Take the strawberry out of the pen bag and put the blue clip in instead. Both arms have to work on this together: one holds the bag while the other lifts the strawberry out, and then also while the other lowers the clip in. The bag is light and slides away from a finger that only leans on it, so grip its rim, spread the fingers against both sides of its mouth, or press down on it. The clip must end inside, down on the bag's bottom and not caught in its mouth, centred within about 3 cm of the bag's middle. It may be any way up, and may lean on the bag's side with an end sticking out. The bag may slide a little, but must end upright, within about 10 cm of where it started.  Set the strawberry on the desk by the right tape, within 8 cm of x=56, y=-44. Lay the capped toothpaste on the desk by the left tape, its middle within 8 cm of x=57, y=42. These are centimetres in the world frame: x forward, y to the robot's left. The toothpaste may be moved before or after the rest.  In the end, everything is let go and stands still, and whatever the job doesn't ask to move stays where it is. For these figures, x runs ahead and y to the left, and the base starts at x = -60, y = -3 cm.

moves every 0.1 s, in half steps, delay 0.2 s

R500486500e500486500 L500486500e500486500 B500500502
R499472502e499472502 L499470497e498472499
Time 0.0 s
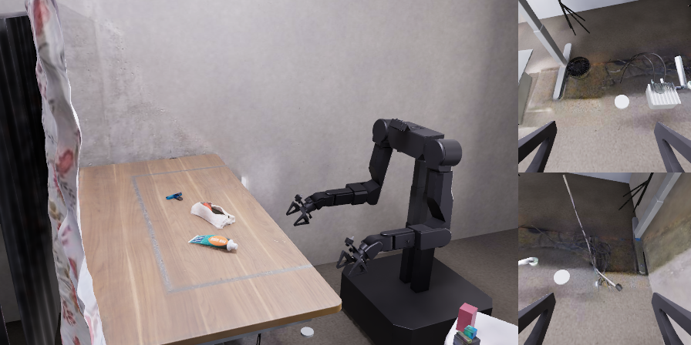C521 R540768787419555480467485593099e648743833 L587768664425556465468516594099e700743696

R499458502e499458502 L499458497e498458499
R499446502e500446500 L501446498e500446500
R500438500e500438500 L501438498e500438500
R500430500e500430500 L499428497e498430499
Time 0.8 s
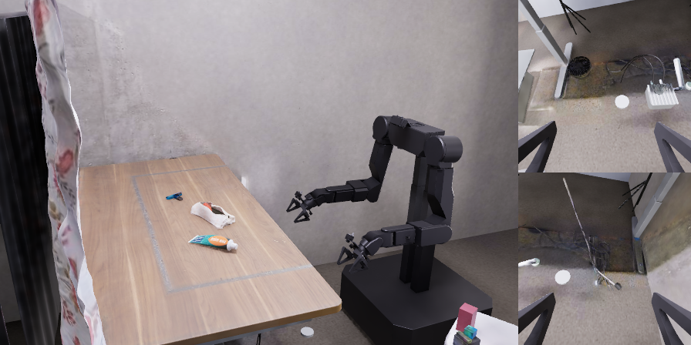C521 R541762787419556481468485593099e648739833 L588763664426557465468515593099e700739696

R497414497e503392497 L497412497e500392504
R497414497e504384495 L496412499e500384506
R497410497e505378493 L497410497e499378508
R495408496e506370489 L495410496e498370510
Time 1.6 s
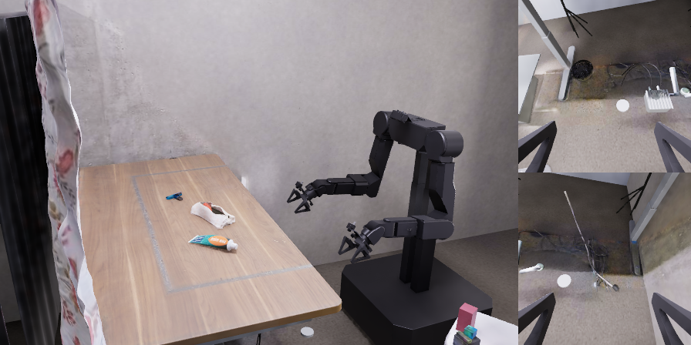C521 R541750788419556481468484593099e647732835 L588751663426557465467516593099e701732694

R497432497e509374486 L497432497e498374516
R497440497e509380486 L498438495e498380516
R495430496e509372486 L495430496e498372516
R497438497e509378486 L498436495e498378516
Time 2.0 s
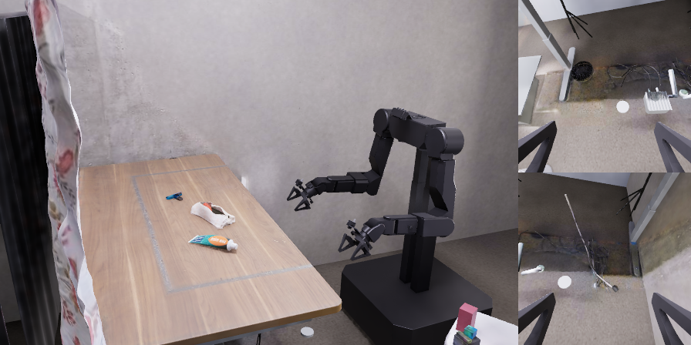C521 R541747788419556481468484593099e647729835 L588748663426557465467516593099e701729694

R495442496e509384486 L495440496e498384516
R495434496e509376486 L497434497e498376516
R497442497e509382486 L498442495e498382516
R497432497e509374486 L497432497e498374516
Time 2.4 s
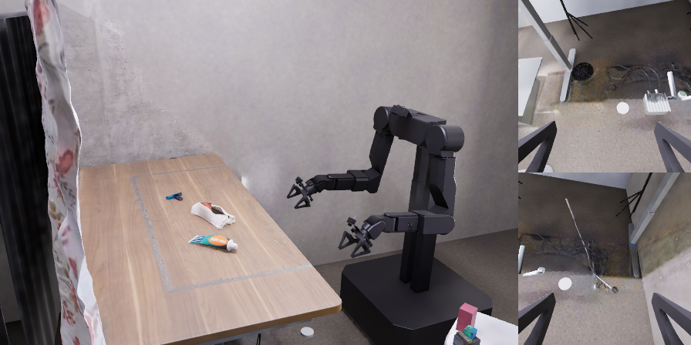C521 R541743788419555481468484593099e647726835 L588744663425556465467516593099e701726694

R497440497e509380486 L498440495e498380516
R495430496e509372486 L495430496e498372516
R497438497e509378486 L498436495e498378516
R495442496e509384486 L495442496e498384516
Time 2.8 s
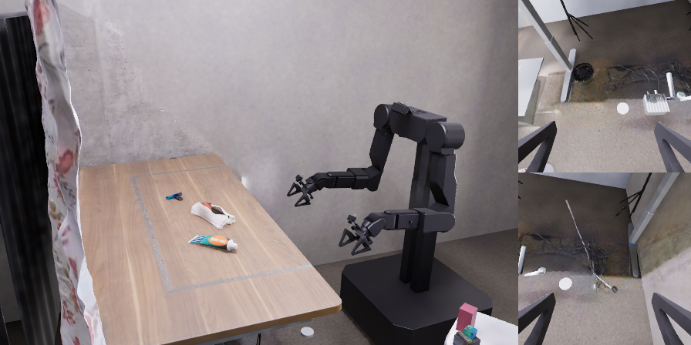C521 R541741788419556481468484593099e647723835 L588742663426557465467516593099e701723694

R497436497e509376486 L497434497e498376516
R497442497e509382486 L498442495e498382516
R497434497e509374486 L497432497e498374516
R497440497e509380486 L498440495e498380516
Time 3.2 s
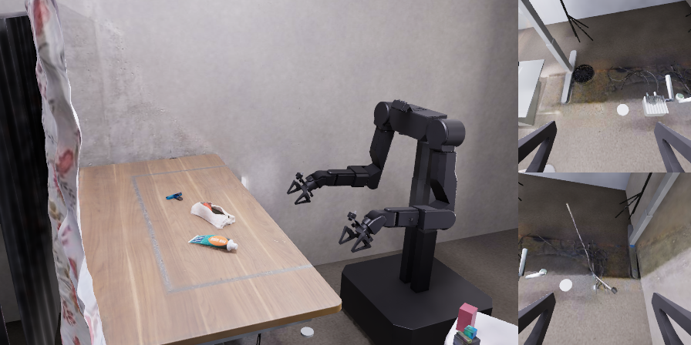C521 R541737788419555481468484593099e647720835 L588738663425556465467516593099e701720694

R497432497e509372486 L495430496e498372516
R497438497e509378486 L498436495e498378516
R495442496e509384486 L495442496e498384516
R497436497e509376486 L496434494e498376516
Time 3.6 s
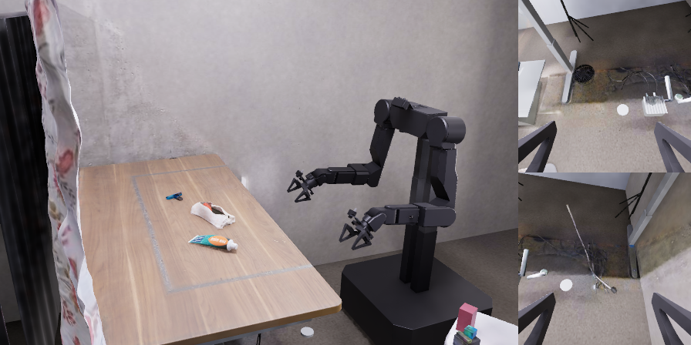C521 R541735788419556481468484593099e647717835 L588736663426557465467516593099e701717694

R497442497e509382486 L498442495e498382516
R497434497e509374486 L498432495e498374516
R497440497e509380486 L498440495e498380516
R497432497e509372486 L496430494e498372516
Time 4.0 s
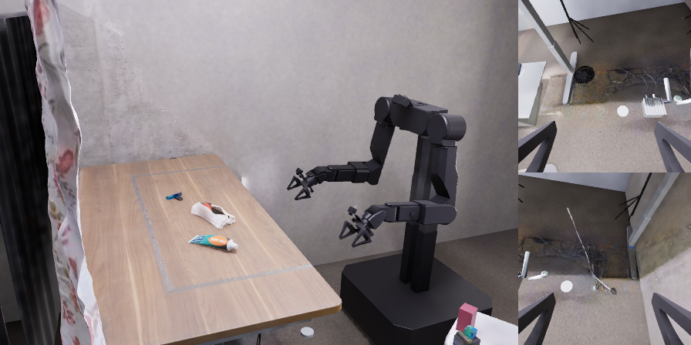C521 R541732788419555481468484593099e647714835 L588732663425556465467516593099e701714694

R497438497e509378486 L498436495e498378516
R495442496e509384486 L495442496e498384516
R497436497e509376486 L496434494e498376516
R497442497e509382486 L498442495e498382516
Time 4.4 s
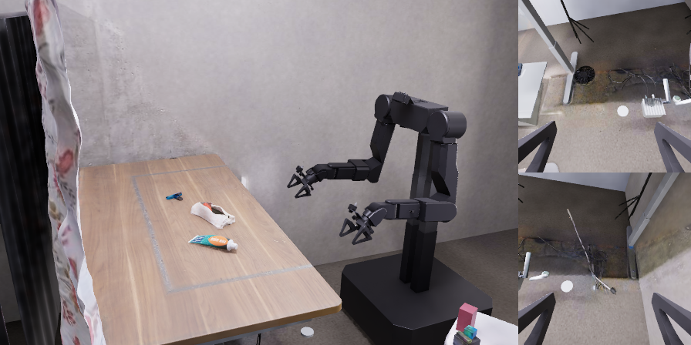C521 R541729788419555481468484593099e647711835 L588729663425557465467516593099e701711694

R497434497e509374486 L498432495e498374516
R497440497e509380486 L498440495e498380516
R497432497e509372486 L496430494e498372516
R497438497e509378486 L498438495e498378516
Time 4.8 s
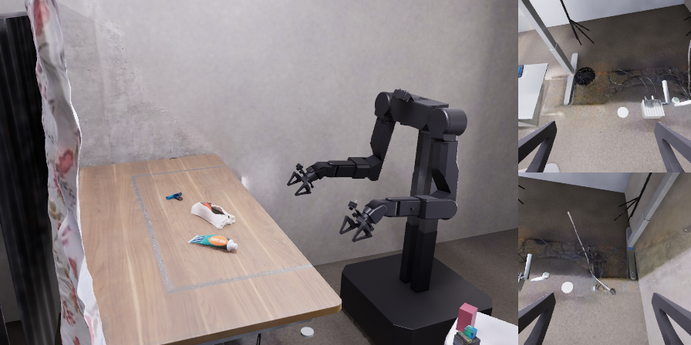C521 R541726788419556481468484593099e647708835 L588726663426557465467516593099e701708694

R495444496e509384486 L495442496e498384516
R495436496e509376486 L498434495e498376516
R497442497e509382486 L498442495e498382516
R497432497e509374486 L498434495e498374516
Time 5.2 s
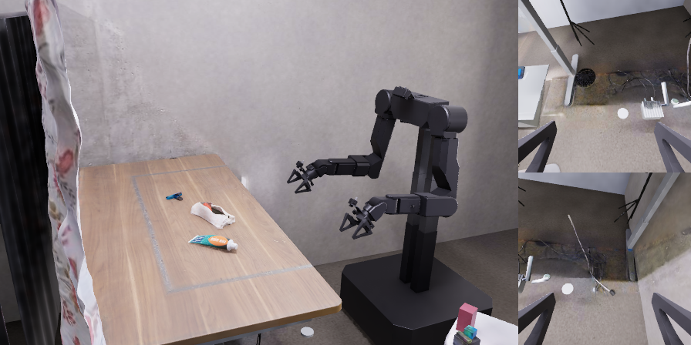C521 R541722788419555481468484593099e647705835 L588723663425556465467516593099e701705694

R497440497e509380486 L498440495e498380516
R497432497e509372486 L497432497e498372516
R497438497e509378486 L498438495e498378516
R495442496e509384486 L495442496e498384516
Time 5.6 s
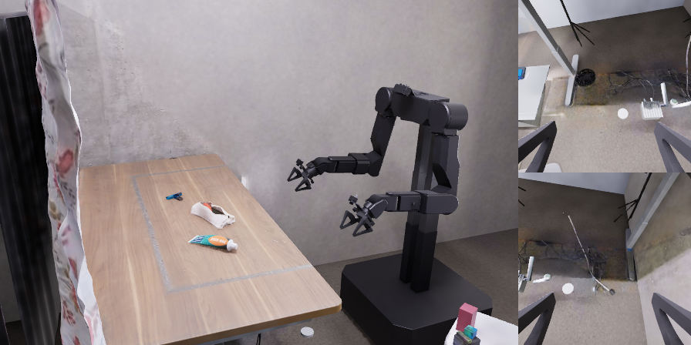C521 R541720788419556481468484593099e647702835 L588720663426557465467516593099e701702694

R494436498e509376486 L498436495e498376516
R496442499e509382486 L498442495e498382516
R496434499e509374486 L498434495e498374516
R496440499e509380486 L498440495e498380516
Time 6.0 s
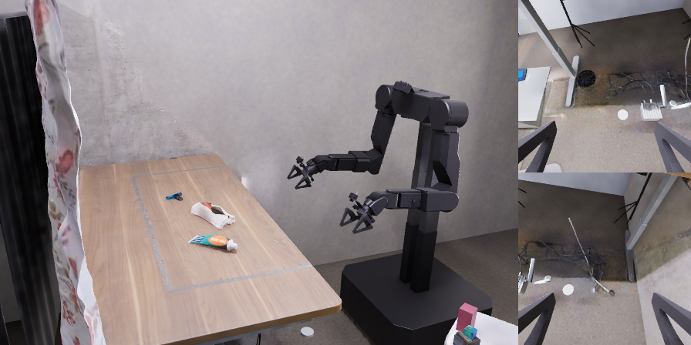C521 R541716788419555481468484593099e647699835 L588717663425556465467516593099e701699694

R496432499e509372486 L498432495e498372516
R496438499e510378484 L498438495e498378516
R495444496e510384484 L495442496e498384516
R494436498e510376484 L498436495e498376516
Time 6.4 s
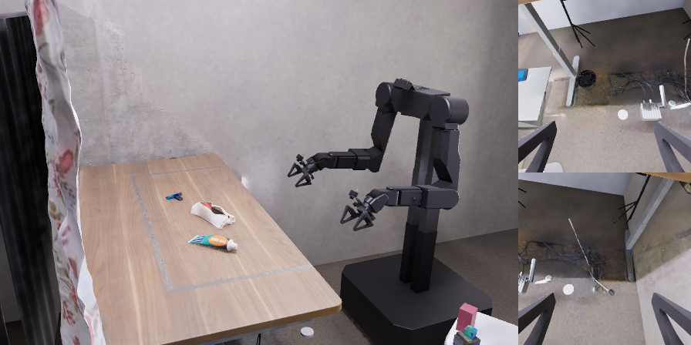C521 R541714788419556481468484593099e647696835 L588714663426557465467516593099e701696694

R496442499e509382486 L498442495e498382516
R496436499e510378484 L498438495e498378516
R496444499e509384486 L498444495e498384516
R496450499e509390486 L498450495e498390516
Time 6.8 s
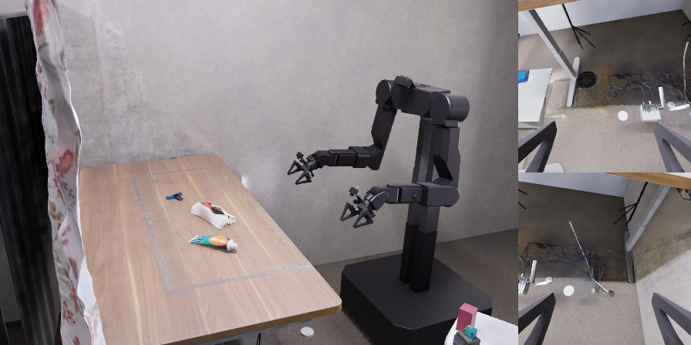C521 R541710788419555481468484593099e647693835 L588711663425556465467516593099e701693694

R496456499e509396486 L498456495e498396516
R498462499e509402486 L499462497e498402516
R499468502e509408486 L501468498e498408516
R500468500e509414486 L501470498e498414516
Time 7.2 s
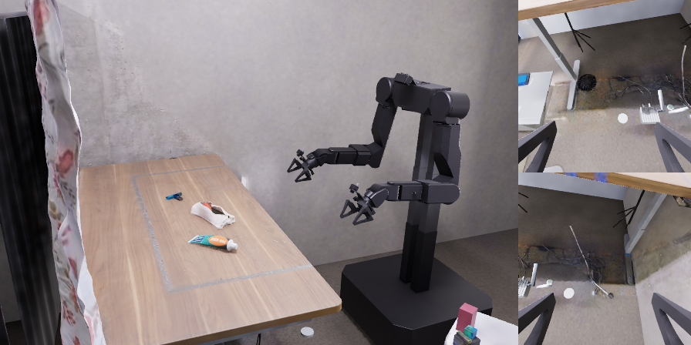C521 R540708787418554481468484593099e647690835 L588708663424555465468516593099e701691694

R501468498e509420486 L499468502e498420516
R500466500e508426490 L499468504e499426515
R499466504e507430492 L499466502e500430513
R500466504e507436494 L503468499e501436509
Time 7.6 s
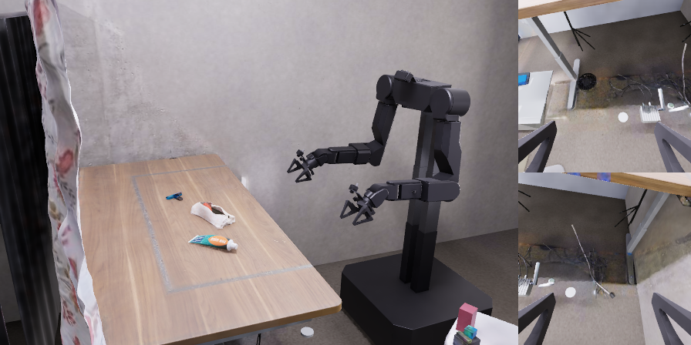C521 R541708786419555480467485593099e648688834 L588709663425556465468516593099e700688695

R501466503e505442493 L501466498e499442508
R500466500e504448495 L501466498e500448506
R500466500e501452496 L500466500e500452504
R500468500e501458498 L500466500e501458503
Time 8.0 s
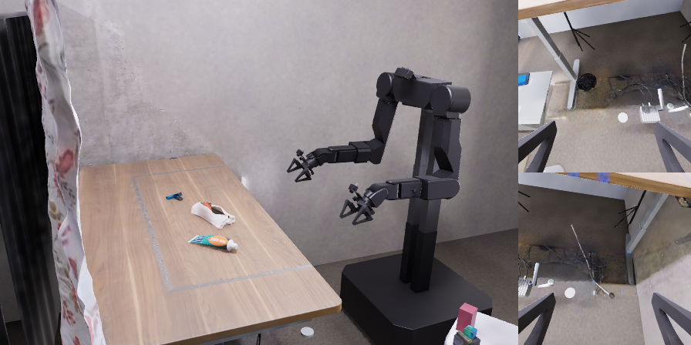C521 R540707787418554480467485593099e648685833 L587708663425556465468516593099e700685695

R500468500e503464499 L500468500e499464502
R500474500e501470498 L500474500e499470502
R500478500e501476498 L500480500e499476502
R500484500 L500484500
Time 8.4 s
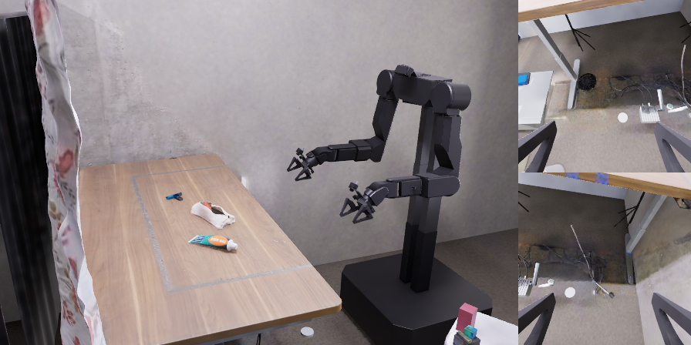C521 R540705787419555480467485593099e648682833 L587706663425556465468516593099e700682696

R500490500 L500490500
R499494497 L500496500
hold
hold
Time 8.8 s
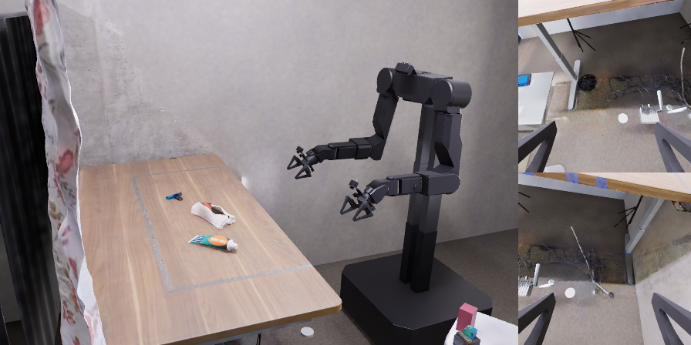C521 R540703787419555480467485593099e648680833 L587704663425556465468516593099e700680695

R516478487498496493500 L502482501502512490500
R531458475498492482500 L506468500503524480500
R530428464495490485500 L506440483498526482500
R530420460493490489500 L499422474495526485500
R530424458494490487500 L497426486499528485500
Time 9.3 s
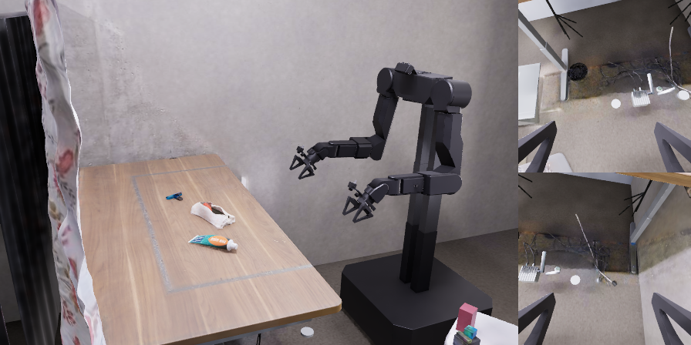C521 R545702785427565479463487592099e648680833 L590706666430567476480514597099e700679692

R527420455492490488500 L499434485500528483500
R526418454492490488495 L502436482498528482496
R529424455494490487495 L501438485496528482500
R530424454493488489500 L502442490496528482500
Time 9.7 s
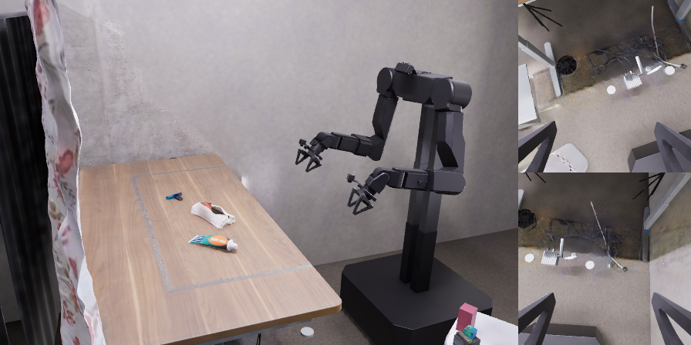C521 R553692780439576475458496590098e646680831 L592696664439579492502511599098e698673679

R531424452492488488500 L502446490499528480500
R530426454492488486500 L504450484499528478500
R531426452492488486500 L507456481500526477500e473428417
R532428454494490487500e325384651 L509460482500526477495e474418414
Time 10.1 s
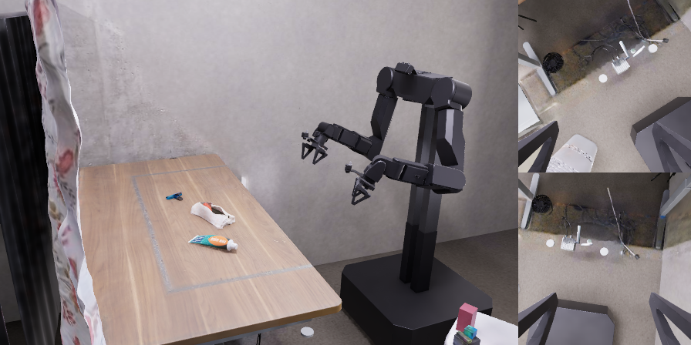C521 R560682774454584471452504588094e639678829 L593686665451587506525508597095e692665667

R530434481513482494500e306346654 L515464476495528473495
R515456493510484502500 L505478481499514485500
R513478481502488505500 L499494485498502495500e496470477
R517506489 L505506491e507486488
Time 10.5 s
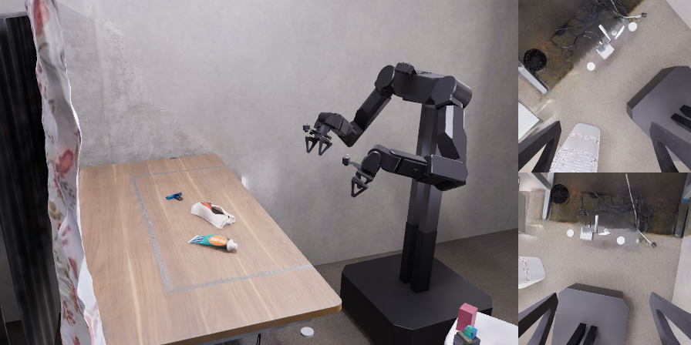C521 R565670768466587466451514586094e615661846 L594677664467593516543500590090e686653654

R512506492 L508504490
R511504493 L505502491
R511504493 L505502491
R508502496 L505500493
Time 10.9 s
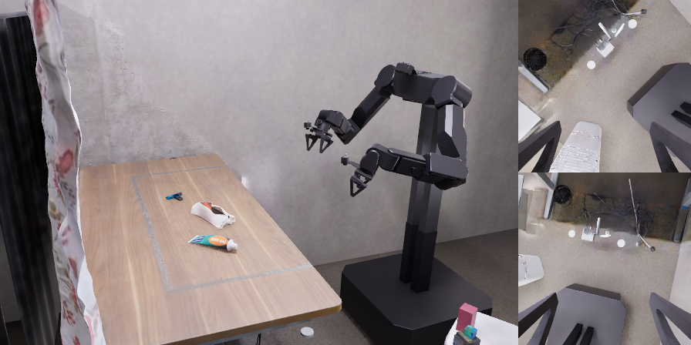C521 R565668766466587465448513585094e611658847 L594677664469594515544500590090e685651652

R506500496 L503500497
R503498497
hold
hold
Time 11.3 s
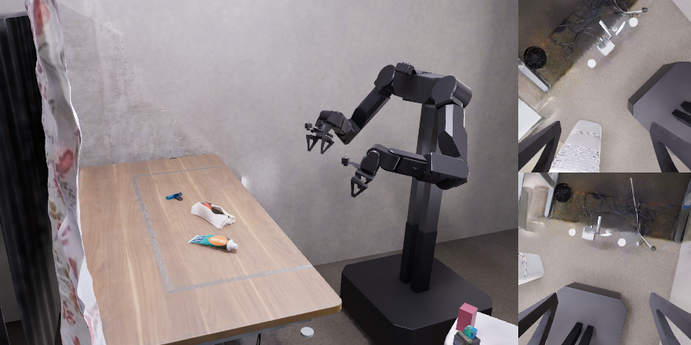C521 R566669766466587465448514584094e611658847 L595678663469594515544500590090e686650652

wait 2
B505500500
B510501500
B515501500
B519501500
B521502500
B521502500
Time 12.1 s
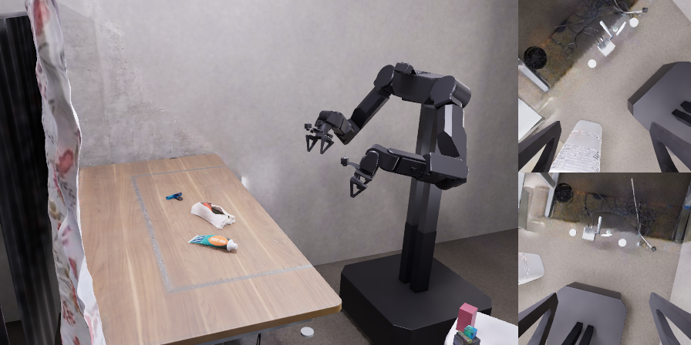C521 R565669765466587465448514584094e610659846 L593678662469594515544500590090e684650651

B521503500
B521503500
B521503500
B521503500
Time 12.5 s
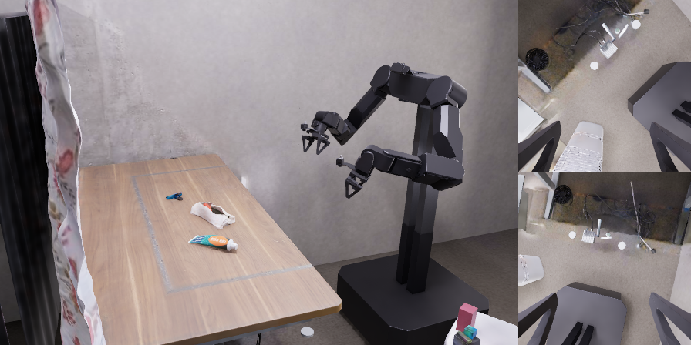C521 R560669763466587465448514584094e605659844 L588678660469594515544500590090e680650649

B521503500
B521503500
B521503500
B521502500
